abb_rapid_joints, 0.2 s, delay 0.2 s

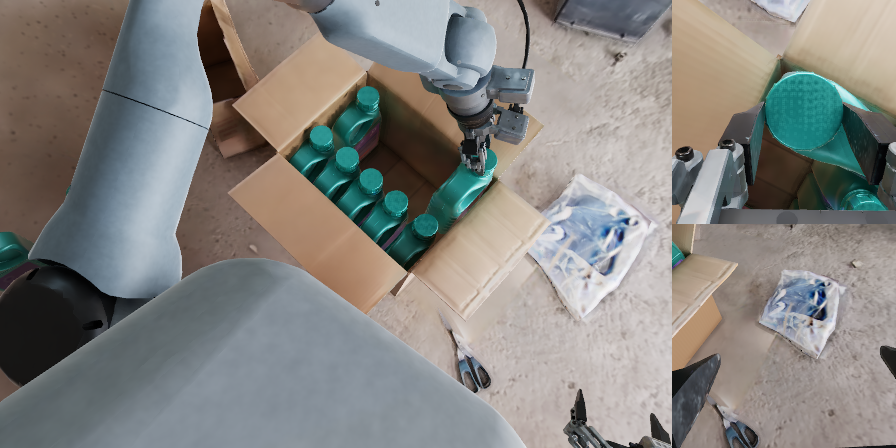R joints -123 68 71 136 27 -27 -30, 300 -328 386, 79 22 -58, 29 -96 2, 101. L joints 132 75 -61 -81 -98 19 23, 546 21 323, 11 -35 -93, -95 -33 1, 47. Camera 82 8 1184, 24 17 -96, 58 -81 0
T_ROB_R: MoveAbsJ [-122.6,68.3,70.6,136.3,27.3,-27.1,-29.5], vmax, fine, tool0;
T_ROB_R: g_MoveTo 101.4;
T_ROB_L: MoveAbsJ [131.9,75.1,-61.4,-81.2,-98.1,19.0,23.3], vmax, fine, tool0;
T_ROB_L: g_MoveTo 47.4;

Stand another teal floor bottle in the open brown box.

T_ROB_L: MoveAbsJ [144.6,75.2,-64.8,-74.2,-92.7,17.7,20.1], vmax, fine, tool0;
T_ROB_L: g_MoveTo 33.7;
